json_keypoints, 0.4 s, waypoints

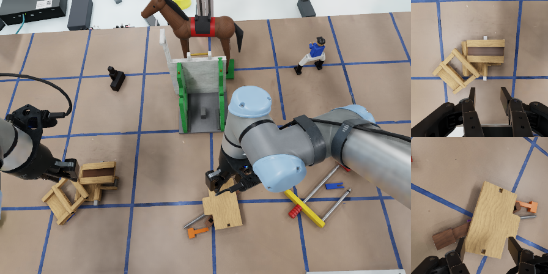R 345 -44 74, -28 14 -95, -44 86 25, 65. L 350 344 193, 0 0 -100, 1 -100 0, 39. Camera 175 -20 791, 40 4 -91, -2 -100 -5
{"right": {"points": [379.2, -60.8, 187.6, 364.3, -81.1, 62.7, 326.7, -7.6, 84.4]}, "left": {"points": [349.5, 344.5, 313.2, 349.8, 314.6, 193.3, 349.5, 373.7, 193.2]}}

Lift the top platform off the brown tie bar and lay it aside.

{"right": {"points": [343.7, -25.9, 207.3, 350.4, -70.4, 88.0, 338.8, 14.7, 86.6]}, "left": {"points": [349.7, 344.5, 313.3, 350.0, 314.5, 193.3, 349.6, 373.9, 193.2]}}
